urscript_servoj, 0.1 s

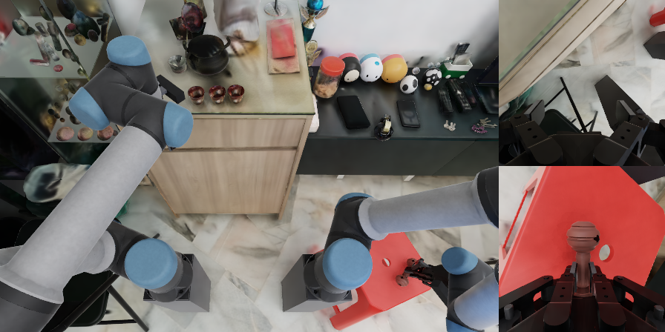R joints -293 -63 135 -137 -84 109, 32 -585 52, 27 35 -90, 63 64 44, 13. L joints -204 -116 117 -89 -90 18, 324 253 442, -3 1 -100, -67 -74 1, 85. Camera -152 18 1104, 51 -2 -86, 0 -100 2
servoj([-5.1215, -1.0912, 2.3637, -2.3986, -1.4609, 1.9064]) # right
rq_move(216) # right
servoj([-3.5568, -2.0332, 2.0421, -1.5532, -1.5754, 0.3195]) # left
rq_move(0) # left

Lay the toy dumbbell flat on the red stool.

servoj([-5.1207, -1.0720, 2.3663, -2.4192, -1.4617, 1.9057]) # right
rq_move(254) # right
